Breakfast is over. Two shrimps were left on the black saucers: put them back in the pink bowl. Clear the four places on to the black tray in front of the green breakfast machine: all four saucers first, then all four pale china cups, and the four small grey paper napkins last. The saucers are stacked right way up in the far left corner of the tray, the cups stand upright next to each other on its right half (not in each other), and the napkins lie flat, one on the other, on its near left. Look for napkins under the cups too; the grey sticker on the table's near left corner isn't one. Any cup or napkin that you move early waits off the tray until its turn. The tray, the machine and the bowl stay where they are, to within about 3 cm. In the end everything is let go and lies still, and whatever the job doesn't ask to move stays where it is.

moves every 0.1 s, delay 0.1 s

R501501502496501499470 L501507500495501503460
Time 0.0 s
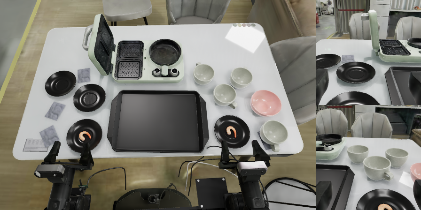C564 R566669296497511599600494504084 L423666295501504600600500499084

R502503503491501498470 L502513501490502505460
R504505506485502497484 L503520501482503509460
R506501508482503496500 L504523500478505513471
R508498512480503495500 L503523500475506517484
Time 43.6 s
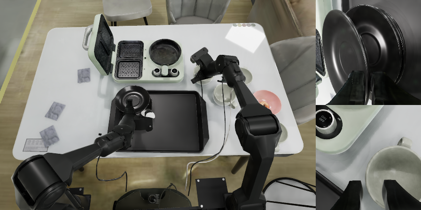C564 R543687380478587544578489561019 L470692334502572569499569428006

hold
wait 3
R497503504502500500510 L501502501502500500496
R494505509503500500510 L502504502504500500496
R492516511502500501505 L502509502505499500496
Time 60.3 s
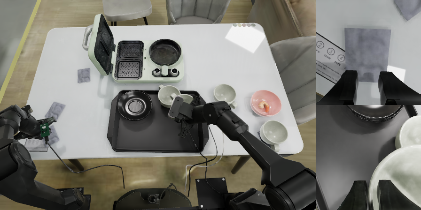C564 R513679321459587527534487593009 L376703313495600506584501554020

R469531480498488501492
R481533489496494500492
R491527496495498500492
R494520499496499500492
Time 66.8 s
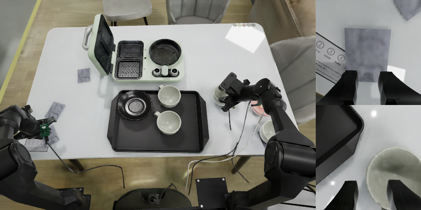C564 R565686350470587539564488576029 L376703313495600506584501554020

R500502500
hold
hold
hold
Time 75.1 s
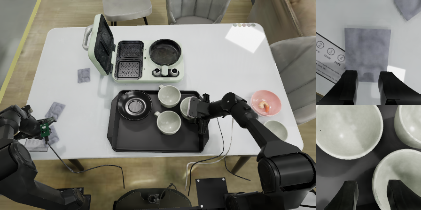C564 R531688328454587519518489598029 L376703313495600506584501554020

R570488486500531500500
R576496483500534500500
R578498483500535500500
R579498483500535500500
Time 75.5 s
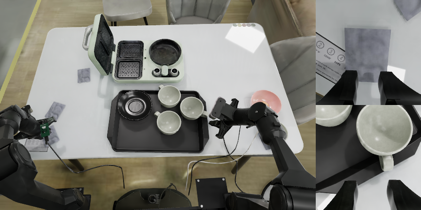C564 R554682323463587533549488586029 L376703313495600506584501554020

R579498483500535501500
R580499482500535501500
R580500481500535500500
R581500481500536500500
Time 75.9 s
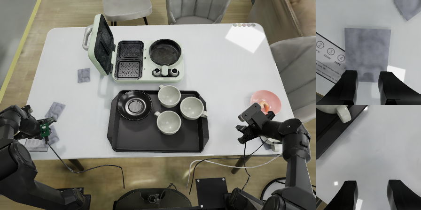C564 R580681316480587545579488560029 L376703313495600506584501554020

R572506484501532500500
R563512487501527500500
R543520494500518501500
R528526499500511502500
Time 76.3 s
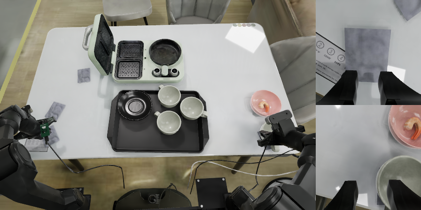C564 R601681310495587549594487531029 L376703313495600506584501554020

R516520502500506501500
R511513503500504500500
R510508503
R509507503
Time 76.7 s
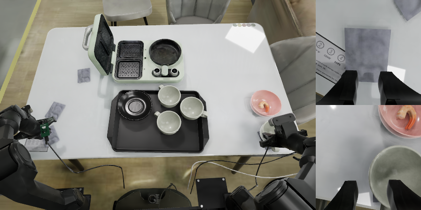C564 R604685309497587549596488526029 L376703313495600506584501554020

R508507503
R508507503
R507505502
R504503501
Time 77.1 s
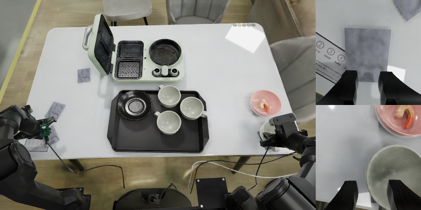C564 R605686309498587549596488525029 L376703313495600506584501554020

R502501501
hold
hold
hold
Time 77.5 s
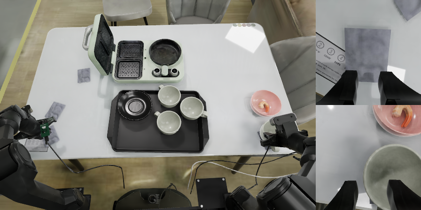C564 R606687310498587549596488524029 L376703313495600506584501554020

hold
R500505505
R500510509502500499500
R499517511
R497522512
R496525507500499500500
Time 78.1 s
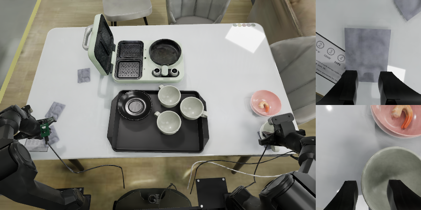C564 R606691312499586551597488523029 L376703313495600506584501554020

R495527503499498501500
R495523500
R496518500499498501500
R496509501
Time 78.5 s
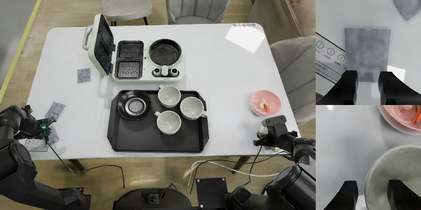C564 R606700313498587550597489523029 L376703313495600506584501554020

R496503501
R495500500
R495500500
R496500500
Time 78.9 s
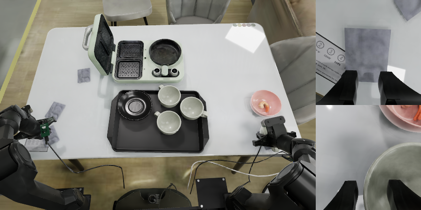C564 R606701313499587550597489523029 L376703313495600506584501554020

R496500500
R496500499
R496500499
R497499500
R498499500
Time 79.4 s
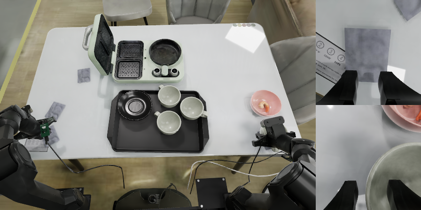C564 R605701313498587549597489523029 L376703313495600506584501554020

R498499500
hold
hold
hold
hold
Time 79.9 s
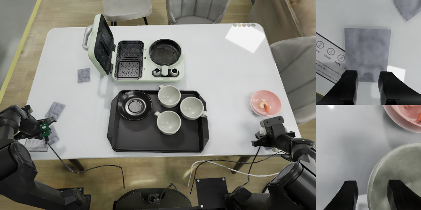C564 R605701313497587549597489524029 L376703313495600506584501554020

hold
hold
R500499500500500500470
R501499500500500500470
R501500500500500500486
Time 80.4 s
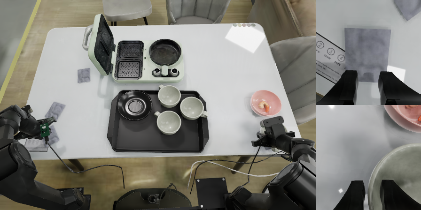C564 R605701313497587549596490524012 L376703313495600506584501554020

R501500500500500500492
R501500500500500500492
R501500500500500500492
R501488500
R501475500
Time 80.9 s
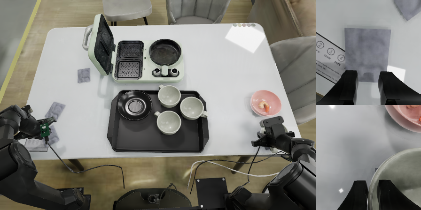C564 R604701313496587549596490525009 L376703313495600506584501554020

R496460500501498500492
R492449500501496498492
R473457496501487498492
R455468493501480499492
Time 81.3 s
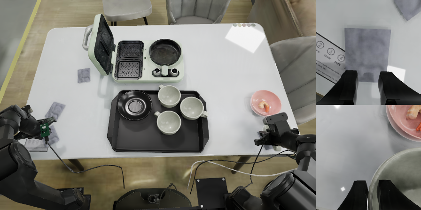C564 R602692312494587548596491528009 L376703313495600506584501554020

R438482491501473499492
R429492490501469500492
R426498489501467500492
R426499489502467500492
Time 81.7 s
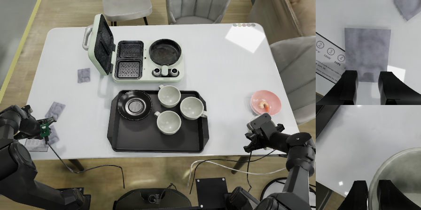C564 R581684307479588543581491557009 L376703313495600506584501554020

R431499491502469500492
R435499492502472501492
R440499493501475501492
R443499494501477501492
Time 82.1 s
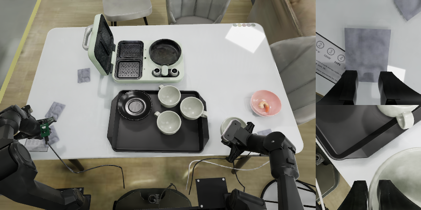C564 R560684303466588534557490581009 L376703313495600506584501554020

R445499496503478501492
R447498500505479501492
R452504503505482501492
R456510505503485501492
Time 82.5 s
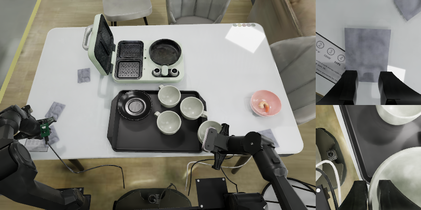C564 R538684296456587521526491596009 L376703313495600506584501554020

R469515507502491501492
R481518508500496501492
R490512510
R494507509
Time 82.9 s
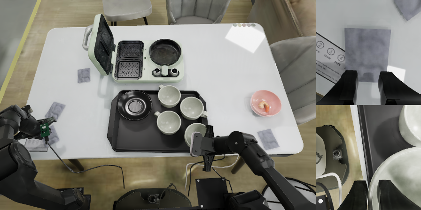C564 R530689295454588513512492599009 L376703313495600506584501554020

R496502509502502502492
R496501509502502502492
R496501509502502502492
R496501509502503501492
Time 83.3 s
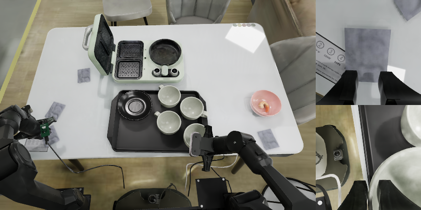C564 R529689295454588513512492599009 L376703313495600506584501554020

R498501508502502501492
R499500505
R499500502
hold
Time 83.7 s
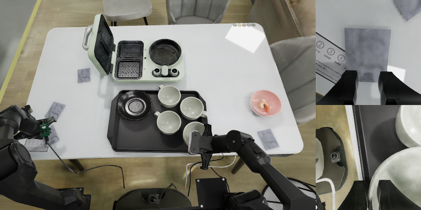C564 R529690297453587515514490599009 L376703313495600506584501554020

hold
hold
hold
R500506502501501500492 L496505503501500501540
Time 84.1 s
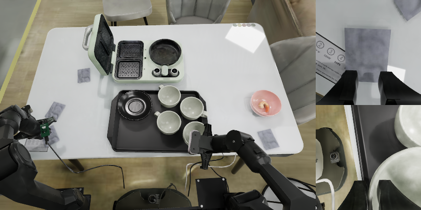C564 R529690297453587516514490598009 L376703313495600506584501554020

R500512503 L493510507503500502540
R500518503502501500492 L493520507502500502540
R500521502 L495529504499500500525
R499521500 L498530500498500499512
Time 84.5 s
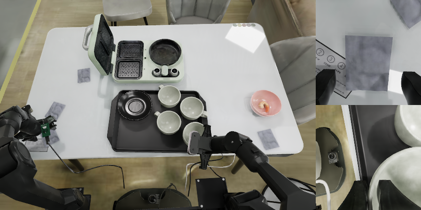C564 R529694298453587517516489598009 L375706315493599508584501555073

R499520499500499499492 L500526499
R499516498 L501519499499500499500
R500513498499499500492 L501515500
R500507497 L501510500
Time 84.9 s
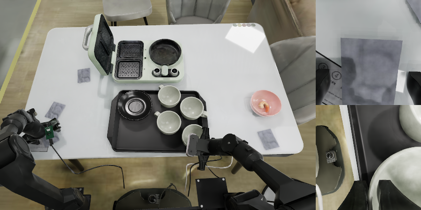C564 R529701298454587518516489598009 L374713314494600506583501555080

R499503497 L501506500
R499500497 L501504501
R500500497 L500503501
R500500496 L500503501
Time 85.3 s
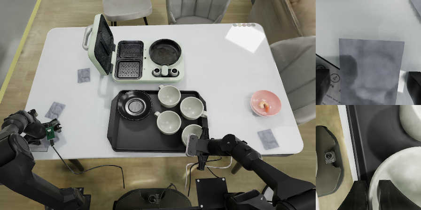C564 R528702298454587518517488598009 L374714314495600506583501555080

R500500496 L501503501
R500500496 L501503500
R500500497 L500503500
R500500497 L500503500
R500500497 L500502500
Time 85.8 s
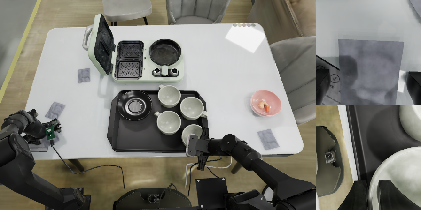C564 R528702298454587518517488598009 L374714314495600507584501555080

R500500497 L500502500
R500500498 L500502500
L500502500
L500502500
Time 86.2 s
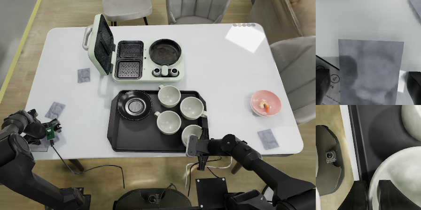C564 R528702298453587517515489598009 L374714314495600507584501555080

R500500499499500500522 L500502500499500500479
R500500499500500500522 L500501500499500500479
R500500500500500500515 L500501499499500500489
R500499501 L500502498
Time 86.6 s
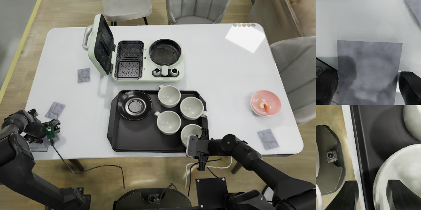C564 R528702297453587517515489598028 L375714315495600507583500555063

R500489500 L500502498
R500479500 L499502498
R503466501499502500500 L500488498499501500506
R506457501499503499500 L500473497
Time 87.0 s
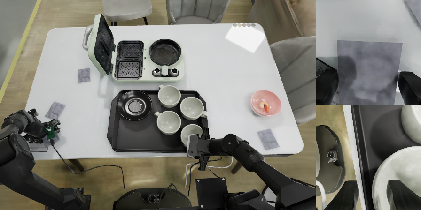C564 R528698297453587517514489598029 L375714315495600507583500555062

R522465503497509498500 L508460497499502500500
R536476505495514496500 L516448497499503501500
R550492508494519495500 L538457497500507501500
R557500509493522495500 L559470497499511501500
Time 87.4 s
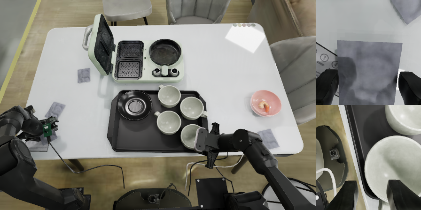C564 R537687298458589517524493597029 L378704315496600507585500553062

R562504510493525495500 L574484496499513500500
R565505511493526495500 L581492494498514500500
R570505512494527494500 L582495493498514500500
R573506512493528493500 L581495493499514501500
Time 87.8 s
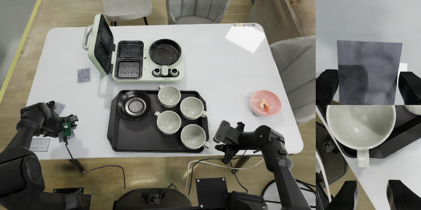C564 R555687300467592521547497588029 L399699315497600508591499542062

R575507511492528493500 L580495493499513501500
R576507511492529493500 L579495493499513501500
R576507510491529493500 L578494493500513501500
R576507510491529493500 L578491493500514501500
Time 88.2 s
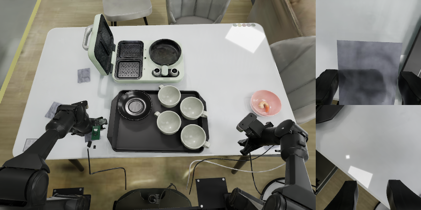C564 R582689305484596521575499566029 L431698315499600509597499523062

R577508511492529493500 L578489497501514501500
R578509511493529492500 L579490498501514500500
R566517510494525493500 L569500498501511501500
R555525509494520495500 L559510498500510501500
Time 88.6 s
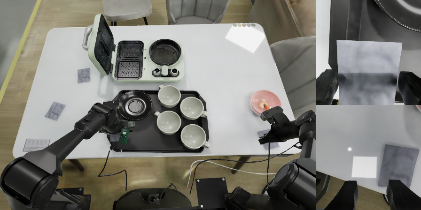C564 R606692308495599513593500537029 L458696314502599511600497506062

R536529506496512497500 L536518498499506503500
R522527503497507498500 L518521498498504503500
R513516502499502498500 L506512501
R509506503501500497500 L502502502
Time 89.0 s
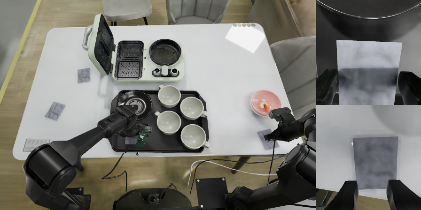C564 R615701309496600506597503523029 L470703313500600507600500499062

R508500503502500496500 L500497501
R507498503502499496500 L500495501
R507498503502499496500 L500495501
R507498503502499496500 L500495501
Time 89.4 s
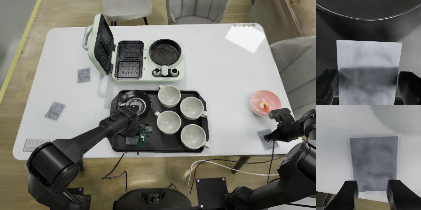C564 R616703309495600505597503522029 L471704313500600507600500499062

R505498502501499497500 L500495501
R503498501 L500496501
R502498500 L500496501
R501498501 L500497500
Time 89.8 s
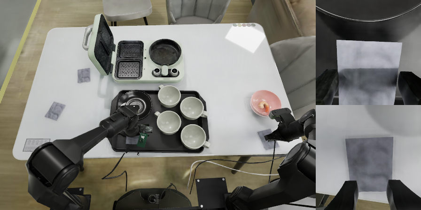C564 R617703309497600506597501523029 L471704313500600508600500499062

R501499501 L500498500
hold
hold
hold
R501505504502500499540 L500505501
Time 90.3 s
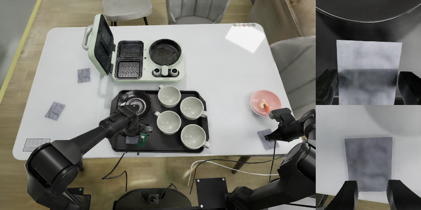C564 R617703309498600506597501523029 L471703314500600508600500498062

R501512507503499498540 L501510502501499500500
R499520506502499498536 L501517502
R495528503500499501516 L500524501
R494528500498499502505 L499526499
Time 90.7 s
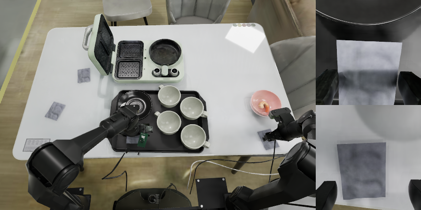C564 R618705311501600509597496523077 L471705314500600509600500499062

R494525499498499503500 L498524498
R494519499 L498520498499500501500
R494517499 L498518498
R494512499 L499513498
